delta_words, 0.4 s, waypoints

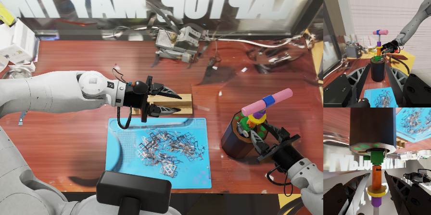R 298 873 333, -47 28 84, -87 -1 -49, 44. L 50 816 390, 98 17 -8, -9 0 -100, 43. Camera 1121, 0 91 42, 100 0 0

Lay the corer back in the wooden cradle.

R left 12 down 5 away 22 tipaway 1 tipleft 1 open 1 L right 0 open 1
